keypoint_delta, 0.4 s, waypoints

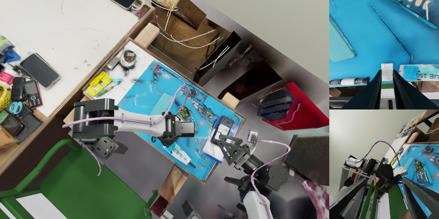R 198 744 74, -77 0 64, 31 88 36, 72. L 0 936 114, -4 100 -1, 67 2 -74, 22. Camera 963, 0 97 24, 100 0 0

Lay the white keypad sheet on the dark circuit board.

R500500500499496498501504502 L522472508512500516502501488
